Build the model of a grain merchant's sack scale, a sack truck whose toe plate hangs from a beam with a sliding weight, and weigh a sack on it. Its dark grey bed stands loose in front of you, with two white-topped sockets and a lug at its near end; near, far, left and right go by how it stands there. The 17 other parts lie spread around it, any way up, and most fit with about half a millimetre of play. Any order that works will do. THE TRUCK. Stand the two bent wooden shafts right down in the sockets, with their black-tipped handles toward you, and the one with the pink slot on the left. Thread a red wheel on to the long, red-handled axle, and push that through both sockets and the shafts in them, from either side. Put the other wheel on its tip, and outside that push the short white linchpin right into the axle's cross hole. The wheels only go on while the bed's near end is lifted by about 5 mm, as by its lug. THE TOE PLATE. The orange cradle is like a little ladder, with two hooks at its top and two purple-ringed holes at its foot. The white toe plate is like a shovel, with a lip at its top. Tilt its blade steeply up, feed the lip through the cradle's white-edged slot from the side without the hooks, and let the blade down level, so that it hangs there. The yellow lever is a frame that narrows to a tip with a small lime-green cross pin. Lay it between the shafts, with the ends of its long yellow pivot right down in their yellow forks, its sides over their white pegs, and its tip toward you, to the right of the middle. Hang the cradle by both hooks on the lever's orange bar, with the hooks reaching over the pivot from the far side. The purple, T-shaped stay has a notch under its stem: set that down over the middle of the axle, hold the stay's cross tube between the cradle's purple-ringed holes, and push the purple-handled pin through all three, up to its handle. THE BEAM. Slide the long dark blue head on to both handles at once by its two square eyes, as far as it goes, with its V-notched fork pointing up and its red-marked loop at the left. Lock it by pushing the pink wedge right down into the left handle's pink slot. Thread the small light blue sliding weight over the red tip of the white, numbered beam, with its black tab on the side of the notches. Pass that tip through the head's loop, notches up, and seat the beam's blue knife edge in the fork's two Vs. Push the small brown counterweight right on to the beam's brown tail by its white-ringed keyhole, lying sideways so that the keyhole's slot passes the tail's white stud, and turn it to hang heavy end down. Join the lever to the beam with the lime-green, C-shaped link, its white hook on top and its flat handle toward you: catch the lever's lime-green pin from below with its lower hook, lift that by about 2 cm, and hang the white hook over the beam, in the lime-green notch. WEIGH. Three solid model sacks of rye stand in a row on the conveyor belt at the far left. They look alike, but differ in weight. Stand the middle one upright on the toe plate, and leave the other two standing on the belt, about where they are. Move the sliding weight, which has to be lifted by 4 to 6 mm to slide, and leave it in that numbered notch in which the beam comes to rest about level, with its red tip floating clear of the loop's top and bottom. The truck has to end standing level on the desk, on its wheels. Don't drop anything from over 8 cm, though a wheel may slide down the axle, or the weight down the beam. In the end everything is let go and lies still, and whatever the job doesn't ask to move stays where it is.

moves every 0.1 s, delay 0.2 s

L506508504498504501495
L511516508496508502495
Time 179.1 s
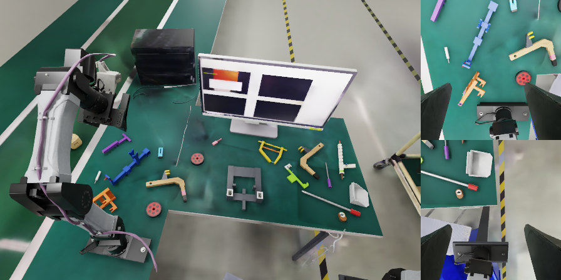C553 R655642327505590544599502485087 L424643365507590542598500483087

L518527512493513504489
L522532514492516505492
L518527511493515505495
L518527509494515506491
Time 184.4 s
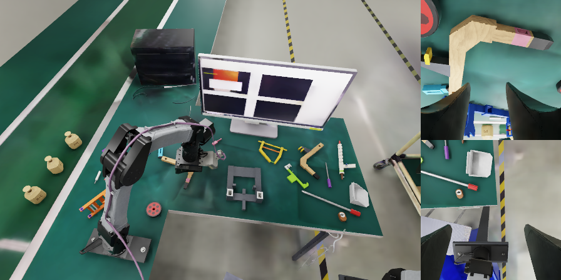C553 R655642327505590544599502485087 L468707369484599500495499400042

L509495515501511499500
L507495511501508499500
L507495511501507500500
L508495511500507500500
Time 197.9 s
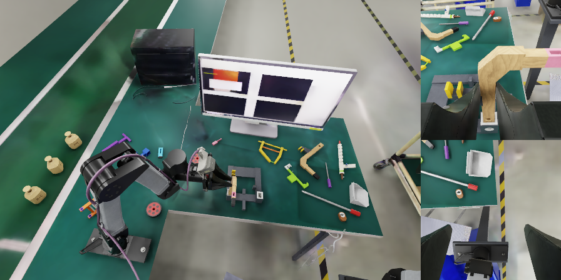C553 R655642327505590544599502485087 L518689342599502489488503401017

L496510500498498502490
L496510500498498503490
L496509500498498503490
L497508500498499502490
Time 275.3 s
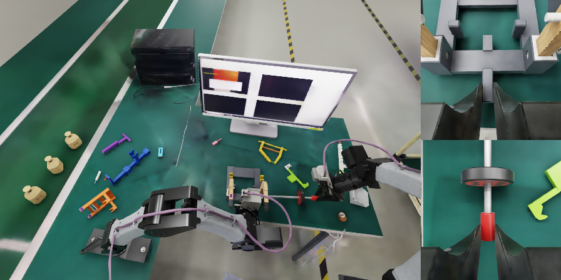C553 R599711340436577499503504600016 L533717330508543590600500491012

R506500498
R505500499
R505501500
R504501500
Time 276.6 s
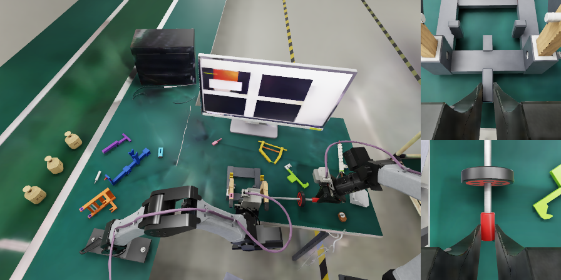C553 R599711338436576500504504600016 L533717330508543590600500491012

R502504499497502502490
R502506497495502503490
R501508496494502504490
R500508497495501503490
R499509496496501502490
R498509496496500501490
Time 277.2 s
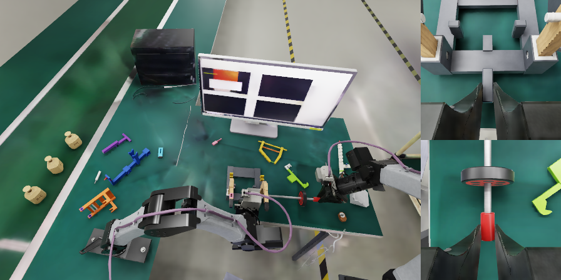C553 R600710339433575500506505600016 L533717330508543590600500491012

R498508496496500501490
R498507498497500501490
R499507498497500500490
R499506499
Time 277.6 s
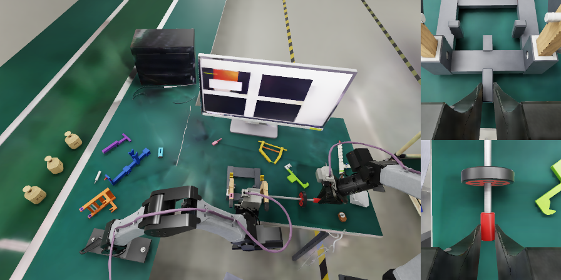C553 R600711338433574499506507600016 L533717330508543590600500491012

R499504499
hold
hold
hold
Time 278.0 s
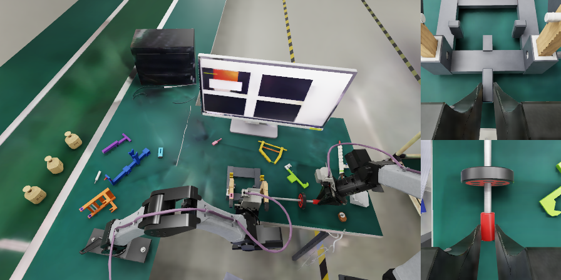C553 R600713337433574498506509599016 L533717330508543590600500491012

R498500501
R496500502500499500490
R495500503
R494499504501498500490
R493497506
R492497508502497500490
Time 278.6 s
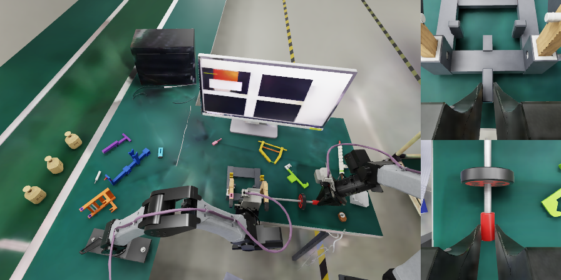C553 R600713337433574497506510599016 L533717330508543590600500491012

R493497509502497499490
R492497509502497499490
R492497507502497500490
R492498506502497499490
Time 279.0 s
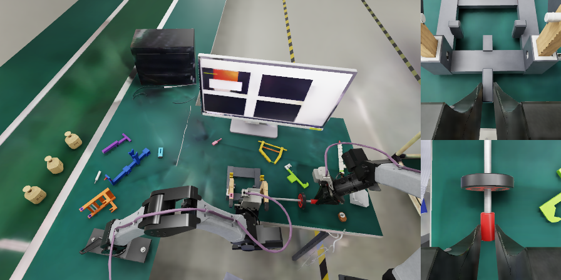C553 R598713338432573496504510599016 L533717330508543590600500491012

R494498505502498499490
R495498504
R496498504
R497498503
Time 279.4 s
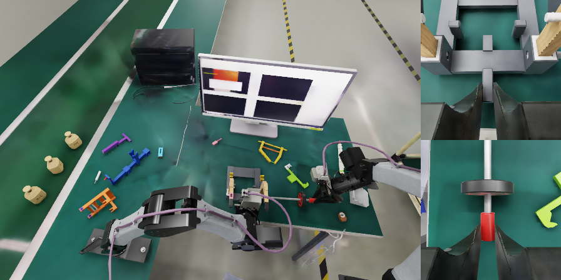C553 R597713339432573495503510599016 L533717330508543590600500491012

R497498503
R497498504
R497498503
R498499502
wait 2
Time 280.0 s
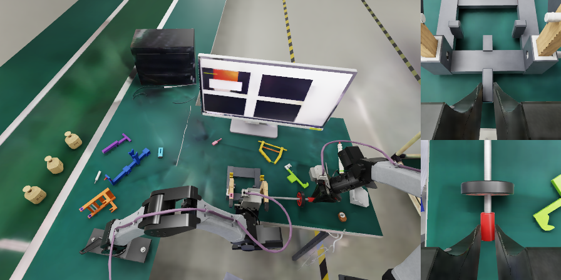C553 R596713340433574495502508600016 L533717330508543590600500491012

hold
R497500499500501500490
R493500498499502500490
R491500496498503500490
R493500495497504500490
R495500494497504500490
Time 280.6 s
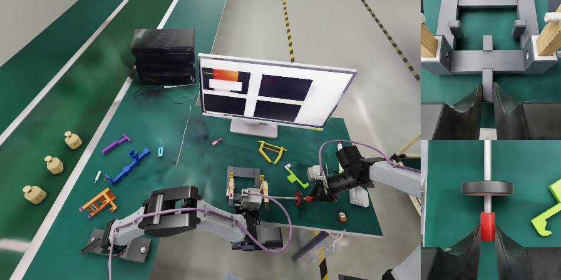C553 R593713340433574495501507600016 L533717330508543590600500491012

R495500494498504500490
R492499494499504500490
R492498494499504500490
R495498494499503499490
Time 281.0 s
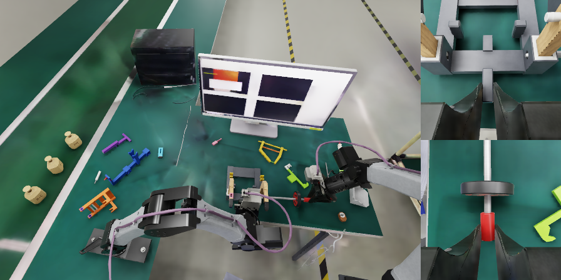C553 R592713340433574496503509600016 L533717331508543590600500491012

R499498495498503499490
R502498496499503499490
R503498496
R504498497
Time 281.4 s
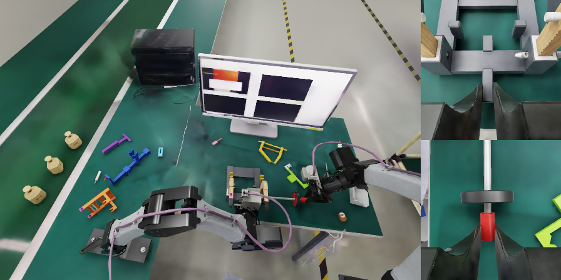C553 R589713339433574496505510599016 L533717331508542590600500491012

R504498497
R504498497
R504498498
R503499499
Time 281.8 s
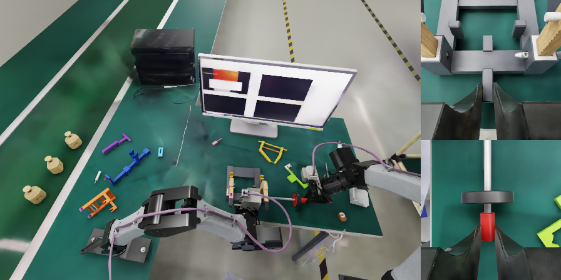C553 R589713338433574497506510599016 L533717331508542590600500491012

hold
hold
hold
R495500500
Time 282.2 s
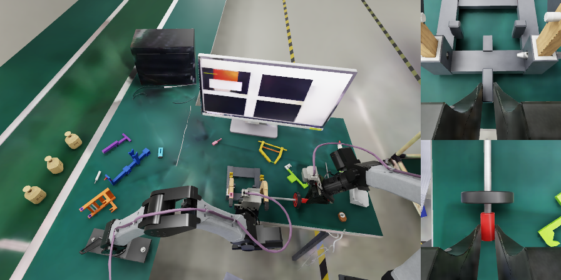C553 R590713338434575497506509599016 L533717331508542590600500491012

R491500501
R488500501
R485499501
R484500501
R483499501
R483499502
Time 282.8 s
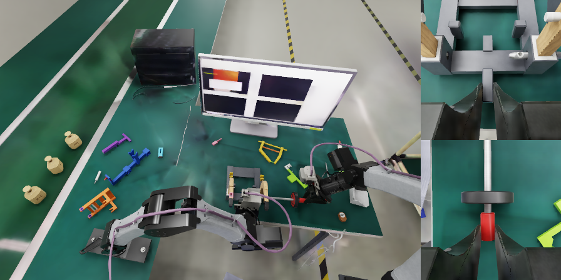C553 R587713339434575498506509599016 L533717331508542590600500491012

R483500502
R482500502
R481500503
R480500503
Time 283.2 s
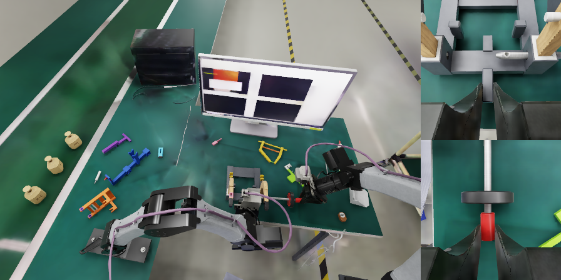C553 R583713339434575498507508599016 L533717331508542590600500491012

R479500503
R479500503
R481501503498499502490
R482501504498499503490
